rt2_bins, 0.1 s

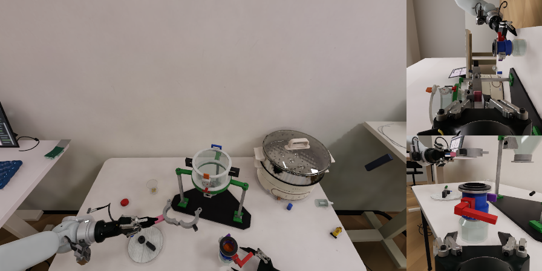R 349 -123 27, 48 84 -26, 87 -49 1, 77. L 415 169 177, 21 -98 1, 1 -1 -100, 14. Camera 100 -9 833, 76 2 -65, 2 -100 -1

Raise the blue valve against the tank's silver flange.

0 125 129 128 128 129 127 34 128 128 128 128 128 128 255
